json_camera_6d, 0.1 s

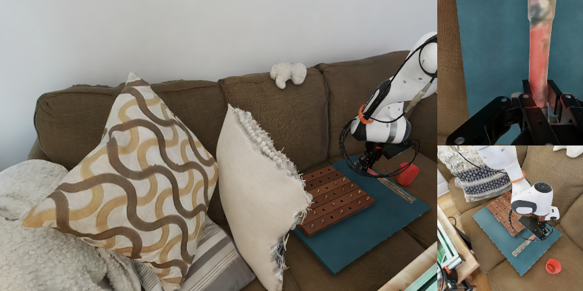R 655 99 1207, 7 78 62, -87 34 -34, 24. Camera 880, 5 -80 -60
{"arm": {"position": [0.655, 0.099, 1.207], "rotation": [0.480, 0.515, -0.710, -0.874, 0.345, -0.341], "gripper": 0.024}}

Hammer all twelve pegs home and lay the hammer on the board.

{"arm": {"position": [0.655, 0.112, 1.224], "rotation": [0.501, 0.514, -0.696, -0.853, 0.432, -0.294], "gripper": 0.000}}
